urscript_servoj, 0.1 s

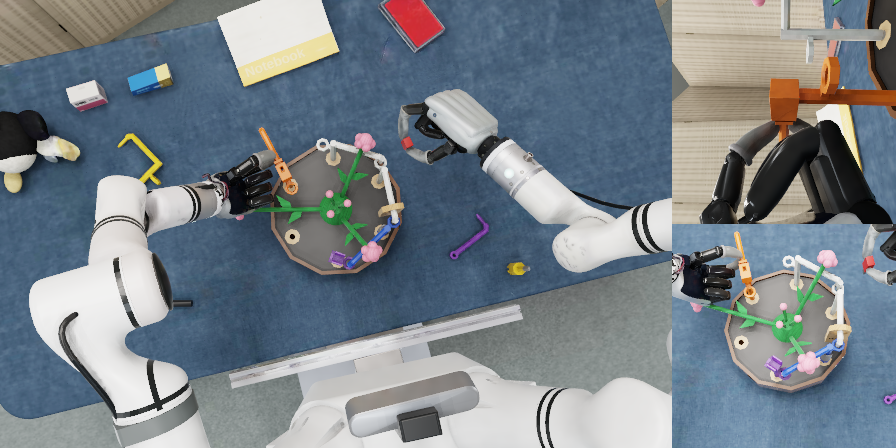R joints 55 -63 -1 -115 -48 61 2, 402 -120 221, -12 85 -52, 98 20 10, 14, tips -20 103 112, -37 117 136, -30 83 79, -44 83 63, -60 81 54. L joints -92 -82 44 -66 112 47 -216, 452 96 154, 70 -72 1, 0 -1 -100, 8, tips 14 101 114, 41 112 136, 32 81 77, 43 81 61, 56 86 48. Camera 225 42 1008, 10 -2 -99, -24 -97 0
servoj([0.9563, -1.1045, -0.0098, -2.0030, -0.8363, 1.0688, 0.0284]) # right
rq_move(218) # right
set_thumb([-0.020, 0.103, 0.112]) # right
set_index([-0.037, 0.117, 0.136]) # right
set_middle([-0.030, 0.083, 0.079]) # right
set_ring([-0.044, 0.083, 0.063]) # right
set_little([-0.060, 0.081, 0.054]) # right
servoj([-1.6014, -1.4338, 0.7719, -1.1573, 1.9629, 0.8240, -3.7615]) # left
rq_move(233) # left
set_thumb([0.014, 0.101, 0.114]) # left
set_index([0.041, 0.112, 0.136]) # left
set_middle([0.032, 0.081, 0.077]) # left
set_ring([0.043, 0.081, 0.061]) # left
set_little([0.056, 0.086, 0.048]) # left

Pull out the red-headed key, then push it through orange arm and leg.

rq_move(255) # right
servoj([-1.6051, -1.4299, 0.7681, -1.1774, 1.9591, 0.8165, -3.7470]) # left
rq_move(255) # left
set_thumb([0.015, 0.101, 0.114]) # left
